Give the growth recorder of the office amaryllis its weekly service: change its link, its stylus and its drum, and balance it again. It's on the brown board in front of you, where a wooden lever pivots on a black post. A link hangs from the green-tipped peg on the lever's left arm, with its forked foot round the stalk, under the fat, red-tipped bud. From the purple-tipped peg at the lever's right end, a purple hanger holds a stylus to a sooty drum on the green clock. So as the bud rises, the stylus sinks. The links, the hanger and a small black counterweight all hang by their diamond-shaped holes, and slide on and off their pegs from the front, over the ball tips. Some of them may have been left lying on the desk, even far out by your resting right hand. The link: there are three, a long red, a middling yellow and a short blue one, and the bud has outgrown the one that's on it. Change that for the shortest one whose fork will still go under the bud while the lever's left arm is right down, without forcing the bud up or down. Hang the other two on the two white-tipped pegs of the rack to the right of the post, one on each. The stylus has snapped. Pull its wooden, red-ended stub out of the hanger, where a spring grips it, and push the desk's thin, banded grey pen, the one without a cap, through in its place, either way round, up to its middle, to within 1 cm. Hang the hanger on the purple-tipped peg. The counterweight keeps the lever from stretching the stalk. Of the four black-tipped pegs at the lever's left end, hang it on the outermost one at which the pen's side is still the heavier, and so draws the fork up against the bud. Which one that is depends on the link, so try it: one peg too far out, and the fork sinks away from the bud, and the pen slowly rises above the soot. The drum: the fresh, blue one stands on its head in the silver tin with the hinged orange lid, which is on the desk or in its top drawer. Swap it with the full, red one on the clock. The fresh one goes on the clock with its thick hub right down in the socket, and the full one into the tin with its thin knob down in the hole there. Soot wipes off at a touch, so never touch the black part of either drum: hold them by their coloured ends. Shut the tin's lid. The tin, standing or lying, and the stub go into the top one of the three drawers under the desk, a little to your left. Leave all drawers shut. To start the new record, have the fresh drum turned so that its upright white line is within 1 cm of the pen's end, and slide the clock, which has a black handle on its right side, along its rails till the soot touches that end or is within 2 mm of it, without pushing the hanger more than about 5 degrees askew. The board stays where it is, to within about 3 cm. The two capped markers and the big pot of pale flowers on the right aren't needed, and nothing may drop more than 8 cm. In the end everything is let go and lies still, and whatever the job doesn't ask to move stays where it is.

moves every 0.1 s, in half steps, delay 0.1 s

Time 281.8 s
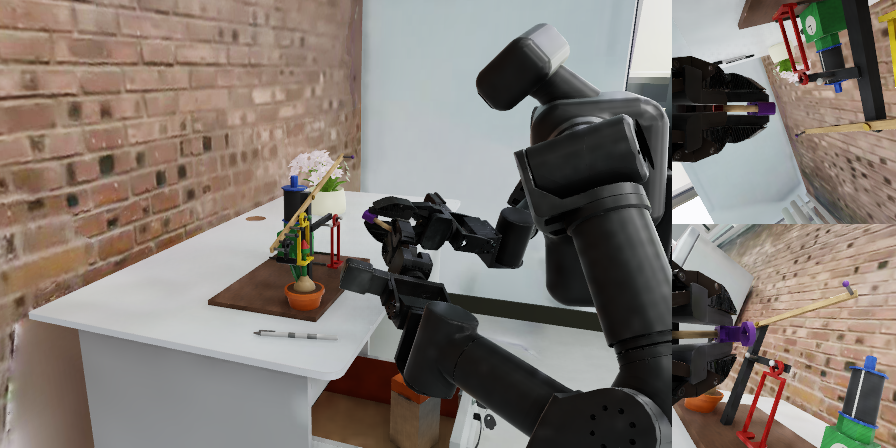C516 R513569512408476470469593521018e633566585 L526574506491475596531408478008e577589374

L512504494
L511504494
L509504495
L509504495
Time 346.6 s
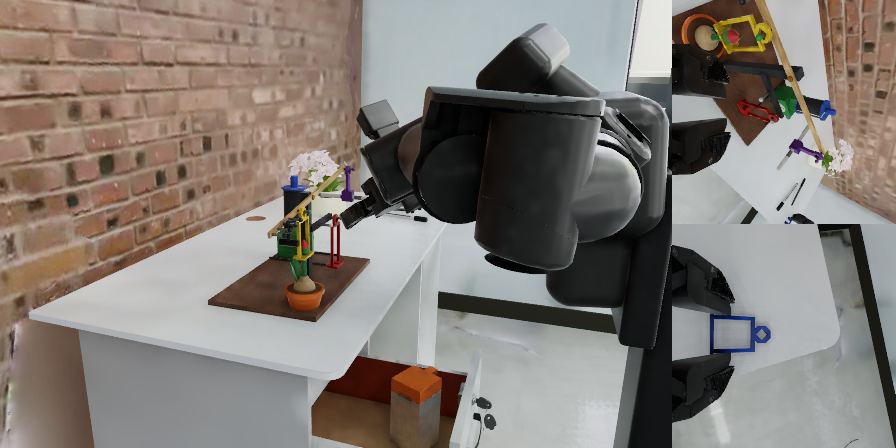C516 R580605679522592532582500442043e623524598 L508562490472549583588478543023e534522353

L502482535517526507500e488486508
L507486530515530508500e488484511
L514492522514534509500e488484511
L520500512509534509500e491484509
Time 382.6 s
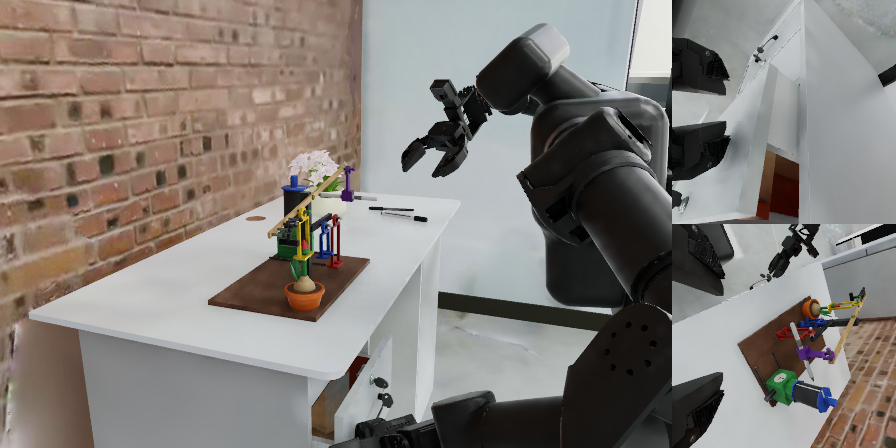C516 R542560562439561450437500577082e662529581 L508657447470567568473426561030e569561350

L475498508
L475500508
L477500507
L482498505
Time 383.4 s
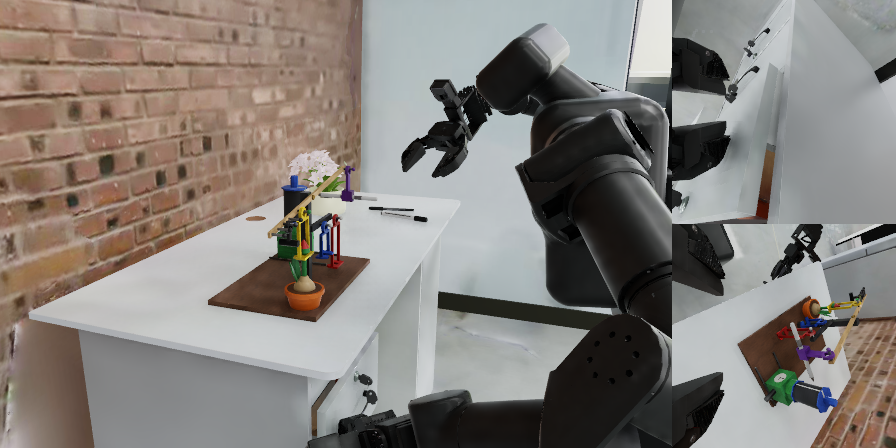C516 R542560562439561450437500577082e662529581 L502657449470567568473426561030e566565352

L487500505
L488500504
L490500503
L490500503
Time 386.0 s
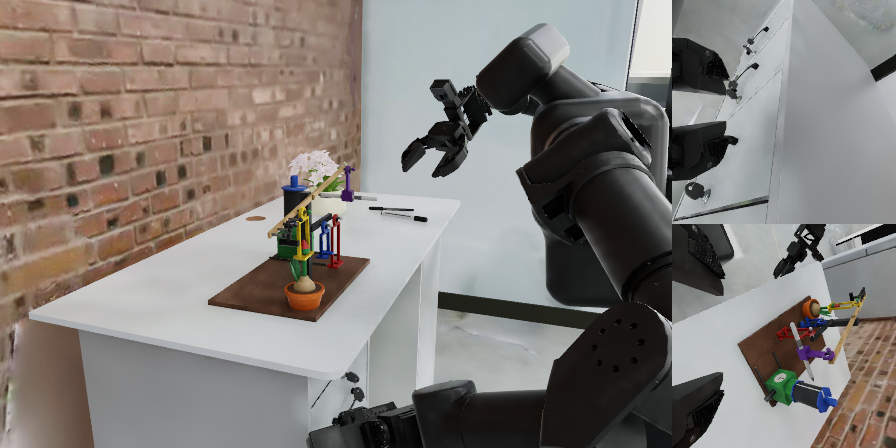C516 R542560562439561450437500577082e662529581 L502653448469567567473426561030e566561350

L507500501
L507502501
L508500503
L508502503
L508502503
L508502503
L508502503
L507502501
L507500501
L504500500
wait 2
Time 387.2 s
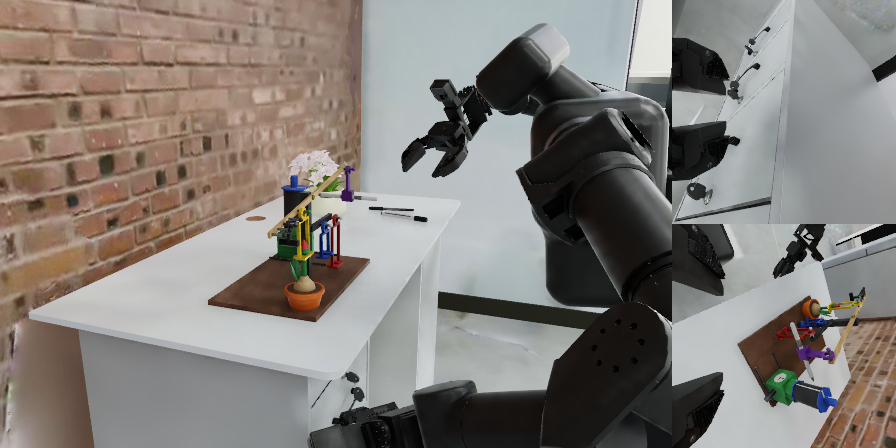C516 R542560562439561450437500577082e661529582 L503653448469567567473426561030e566561350

hold
R488500504501498502500e490500507
R459502512504496507500e469500523
R420508523509494513500e444500540
R389520530513490516500e418498551
R371538529516486519500e396494556
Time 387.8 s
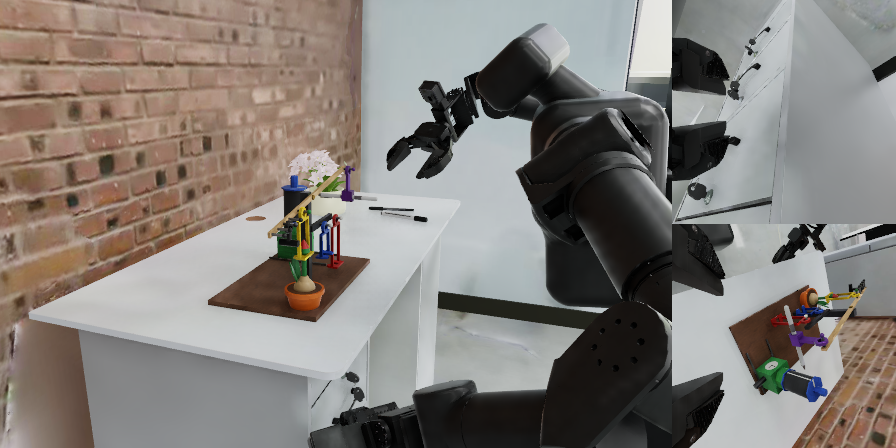C516 R527561566436559451433489573082e650528588 L503653448469567567473426561030e566561350

R361558522523484518500e383490552
R364576512527480513500e371484542
R376588499532476510500e367480530
R396596495536474508500e373476516
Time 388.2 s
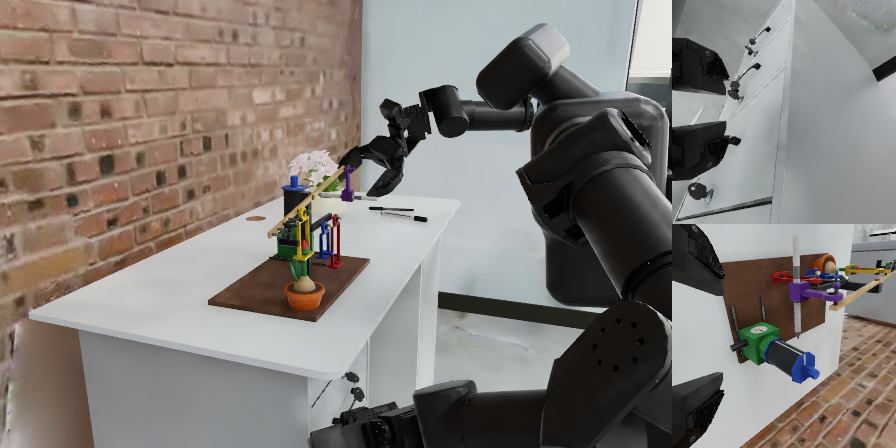C516 R498575568436561454426465558082e626525597 L503653449469567567473426561030e566561350

R420592494538472508500e387472504
R444580495534474505500e406474497
R465564498526480502500e429480494
R480538501516488501500e459488494
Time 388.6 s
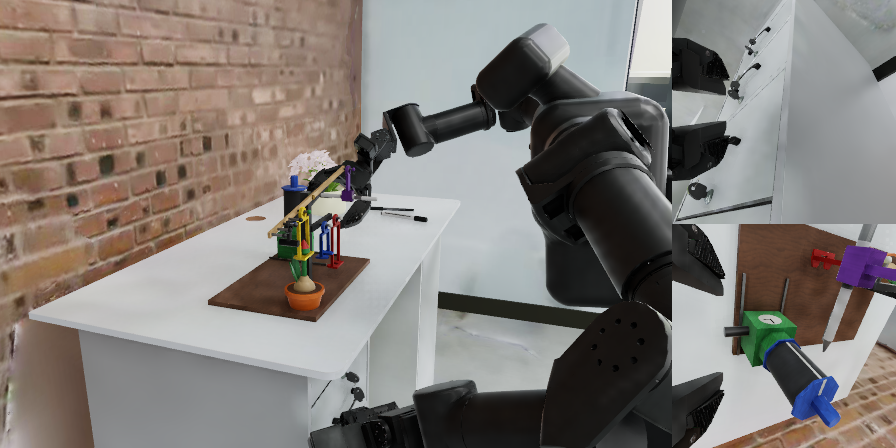C516 R485591566441568457419450532082e607521598 L503653449469567567473426561030e566561350

R494516505506496499500e485496497
R499504503
hold
hold
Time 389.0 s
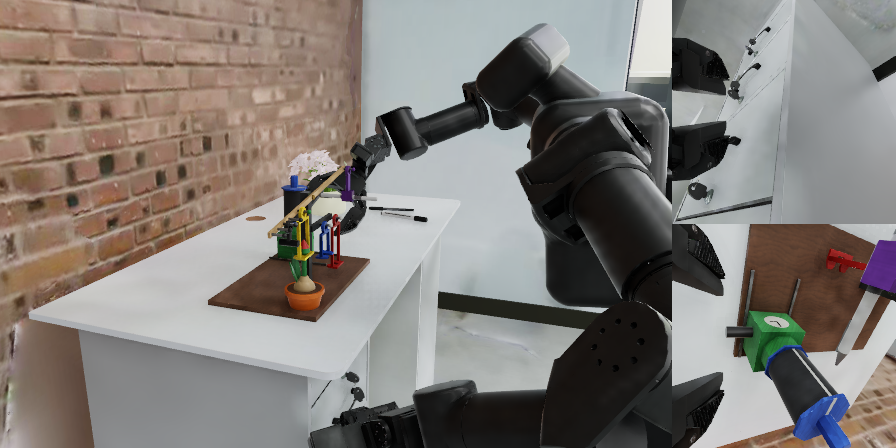C516 R484592567442570458419450530082e603520597 L503653449469567567473426561030e566561350

hold
R498504496500500500460
R495508496500500500460
R495512494502500499460
R495512496502500499467
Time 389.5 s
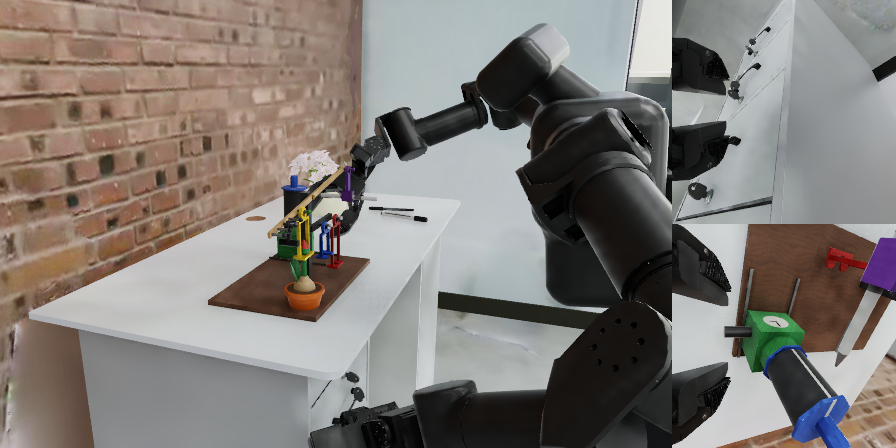C516 R483593566442570458419450530047e602520597 L503653449469567567473426561030e566561350

R497510495499500498483
R498510496499500498492
R496508497
R496506497
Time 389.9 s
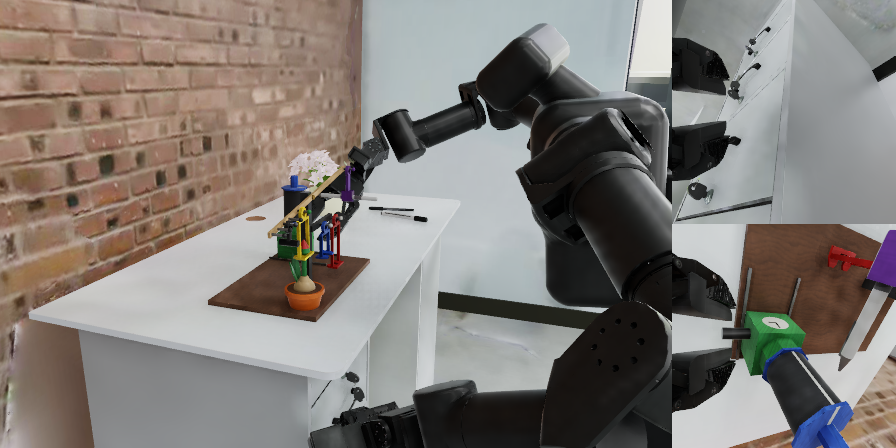C516 R483595565442570458419450529031e600520597 L503653449469567567473426561030e566561350

R496506497
R495506496
R495508494
R495508496
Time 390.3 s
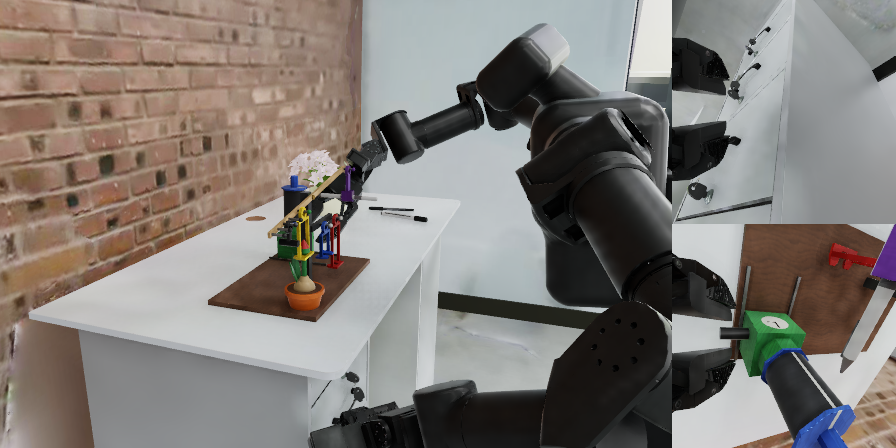C516 R482596564442570458418450529031e599520597 L503653449469567567473426561030e566561350

R495508496
R495506496
R495506496
R496502497500500500476
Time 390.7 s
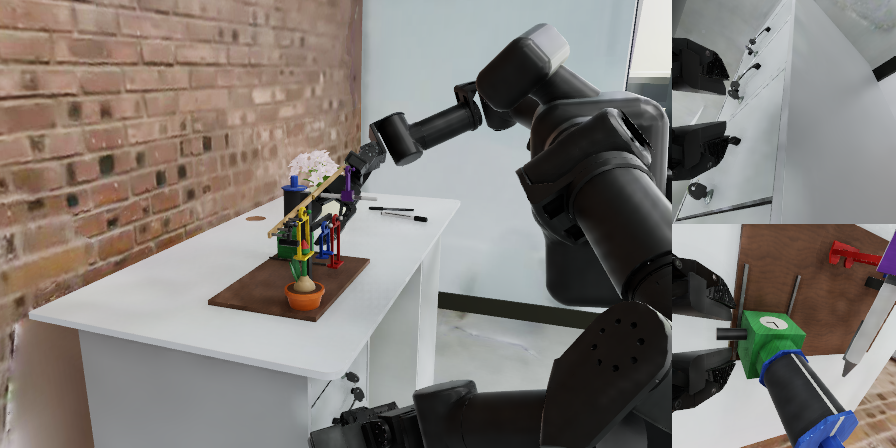C516 R481597564442570458418450529031e598520596 L503653449469567567473426561030e566561350

R499500498500500500476
R500500500500500500483
R500500500500500500493
R499500498500500500493
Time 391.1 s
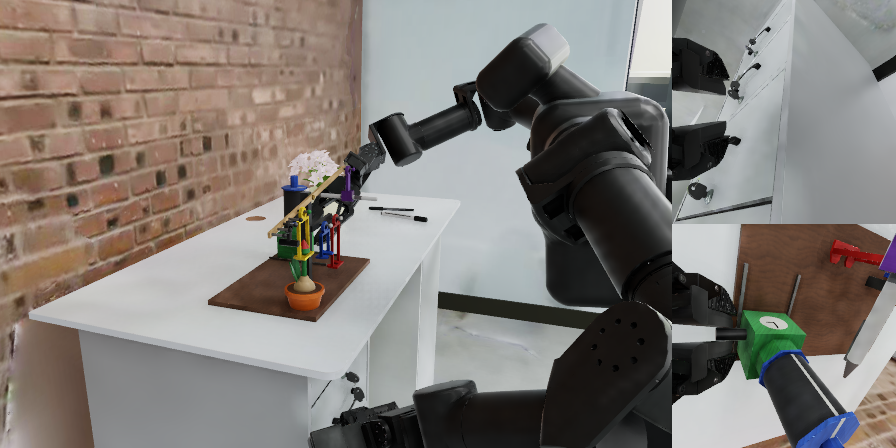C516 R481597564442570458418450529015e598520596 L503653449469567567473426561030e566561350

R499500498500500500493
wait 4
R505500497
R509500495
R512500494
R512500494
R512500494
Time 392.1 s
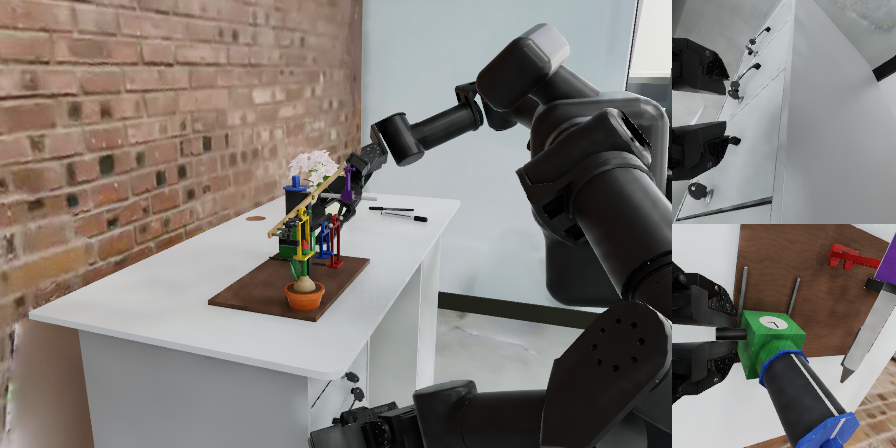C516 R482597563442570459419450529015e599520597 L503653449469567567473426561030e566561350

R512500494
R511500494
R511500494
R511500494
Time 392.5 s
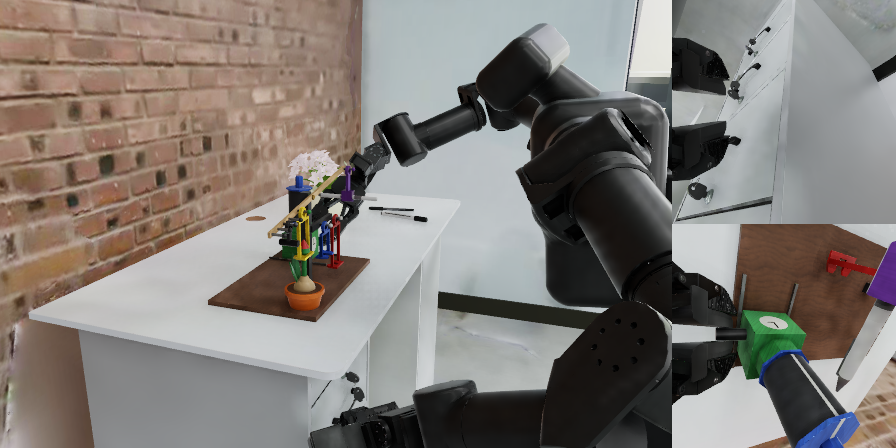C516 R484597563442570459419450530015e601520597 L503653449469567567473426561030e566561350

R509500495
R509500495
R511500494
R511500494
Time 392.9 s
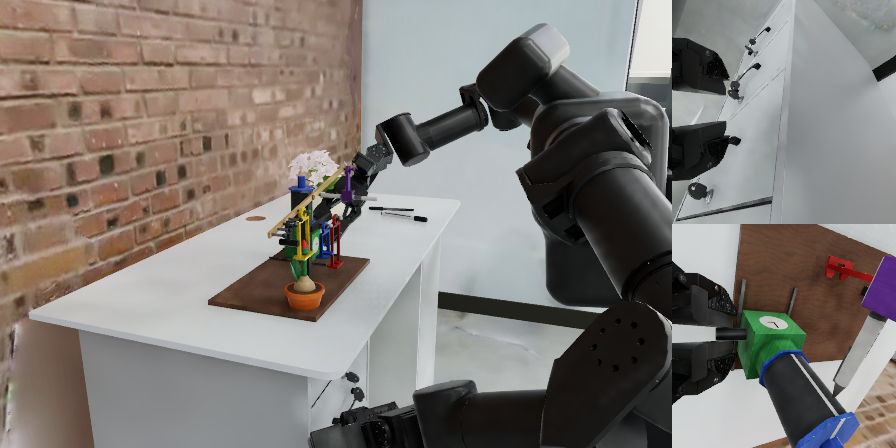C516 R486597562442570459419450530015e602520597 L503653449469567567473426561030e566561350

R511500494
R511500494
R509500495
R505500497
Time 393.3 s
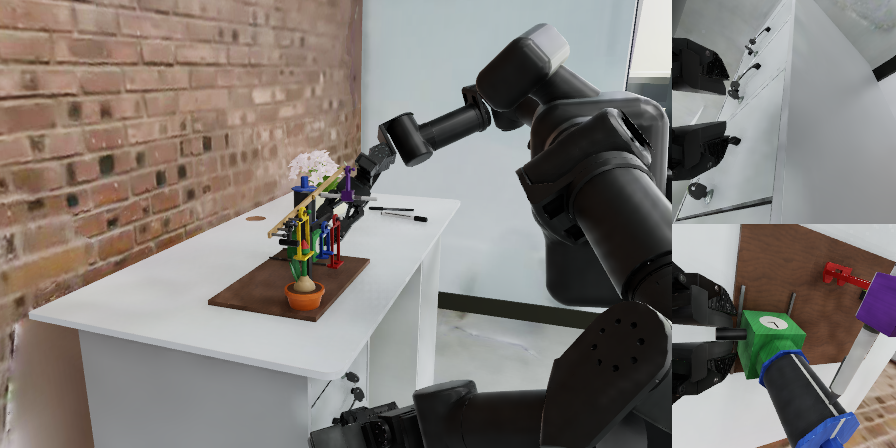C516 R487597562442570459419450530015e604521598 L503653449469567567473426561030e566561350

R504500498
R504500498
R504500498
R504500498
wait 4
R500500500500500500517
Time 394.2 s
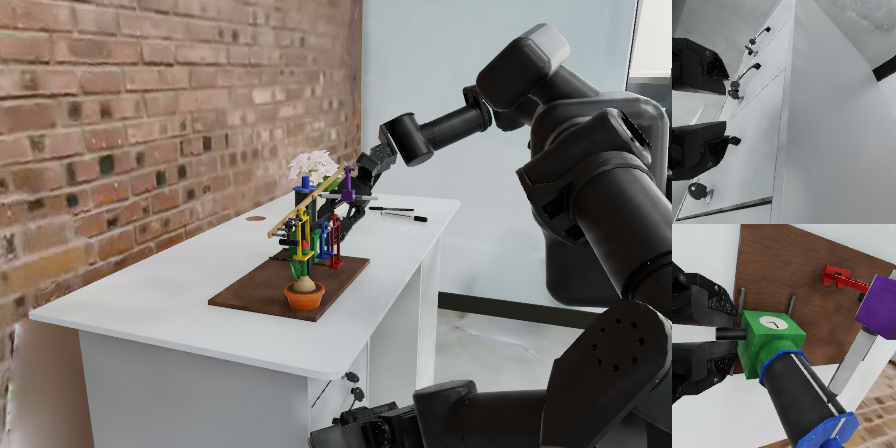C516 R487597561442570459419450529015e604521598 L503653449469567567473426561030e566561350

R500500500500500500517
R500500500500502500514
R498500501500502500506
hold
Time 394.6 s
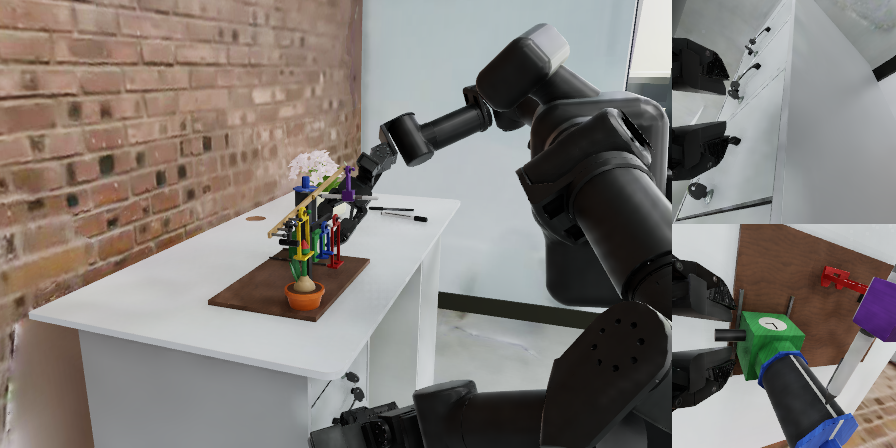C516 R488597561442570459418450529030e605521598 L503653449469567567473426561030e566561350

hold
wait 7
R507492505
R514484511
R514482509
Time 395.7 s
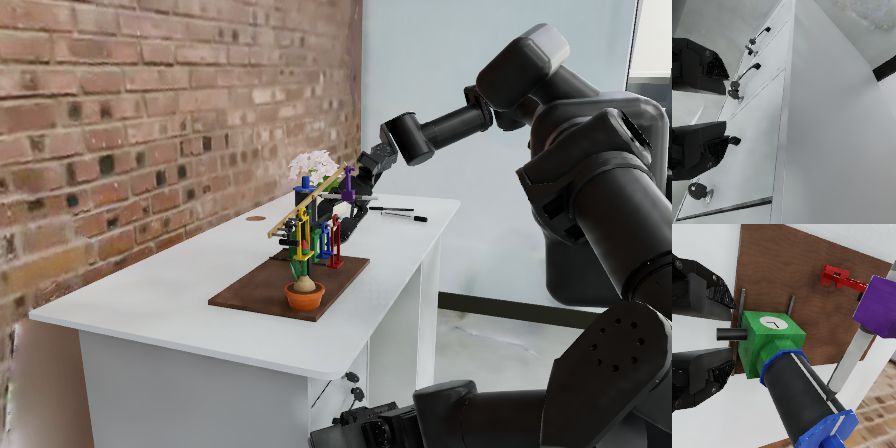C516 R489596562442570459419450530031e606521598 L503653449469567567473426561030e566561350

R514482506
R518480509
R514482509
R506490503
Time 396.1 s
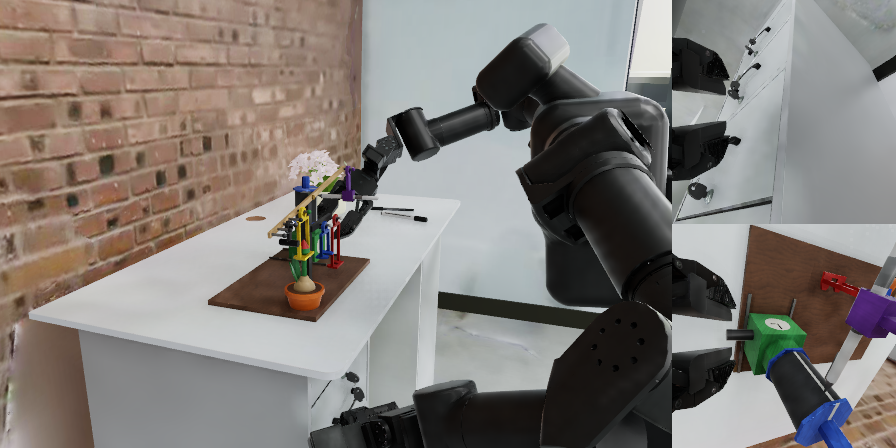C516 R492593565442570459419450530031e610521598 L503653449469567567473426561030e566561350

R502496499
hold
hold
hold
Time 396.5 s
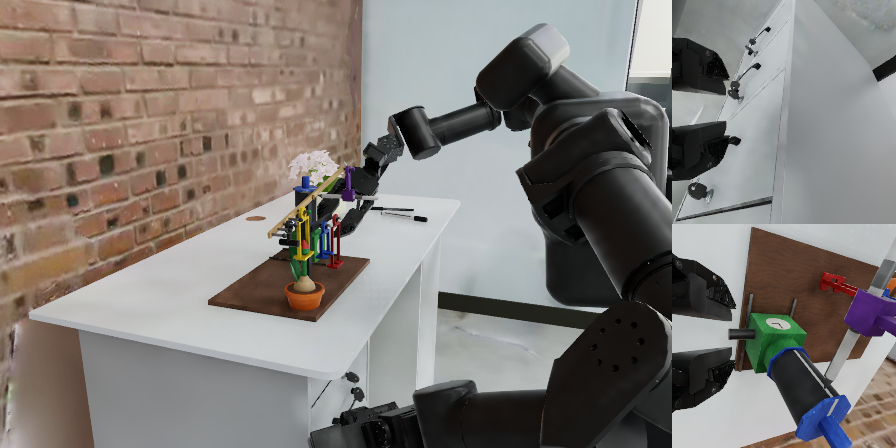C516 R492592565442570459419450530031e611521598 L503653449469567567473426561030e566561350

hold
hold
hold
hold
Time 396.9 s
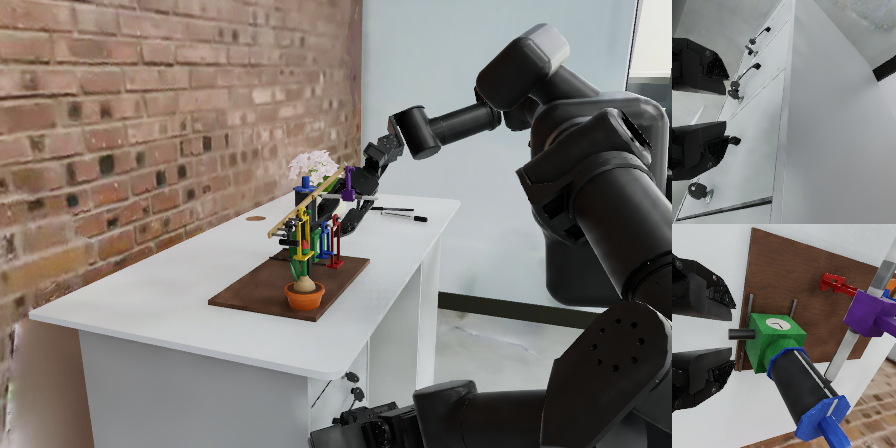C516 R492592565442570459419450530031e611521598 L503653449469567567473426561030e566561350

hold
hold
hold
hold
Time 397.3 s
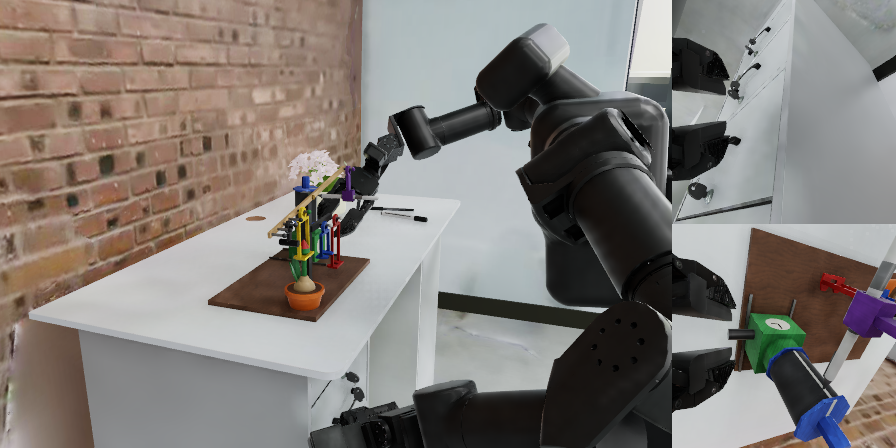C516 R492592564442570459419450530031e611521598 L503653449469567567473426561030e566561350

hold
hold
hold
hold
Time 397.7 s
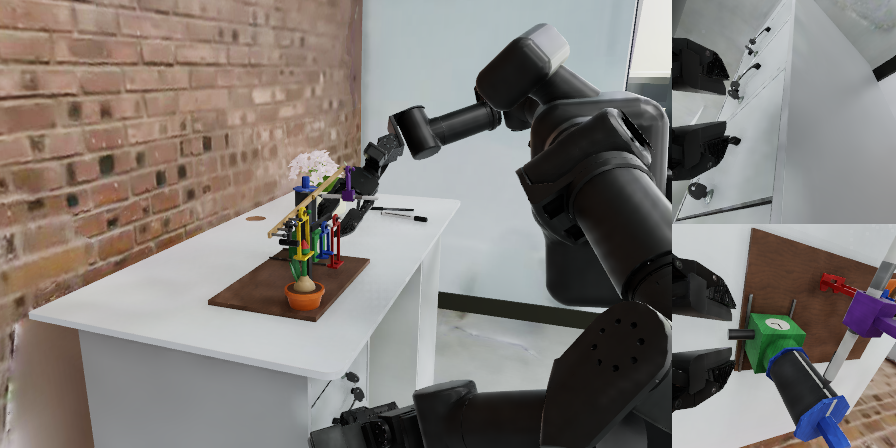C516 R492592564442570459419450530031e611521598 L503653449469567567473426561030e566561350

done
